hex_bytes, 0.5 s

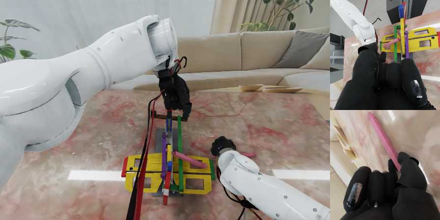R 264 680 375, 29 96 2, 4 0 -100, 16, tips 5 -143 186, 12 -158 181, -26 -133 97, -14 -131 88, 7 -125 77. L 70 412 363, 38 39 -84, -13 92 37, 24, tips -41 134 191, -34 151 184, -41 124 94, -31 126 85, -12 122 85. Camera 689, 1 73 68, 100 -1 0

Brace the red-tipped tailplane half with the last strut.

7F580181A7F97F6803FFF8207DD7E68128357DB800800800800800800800800800800800800800800800B54800800800800800800800800800800800800800800800
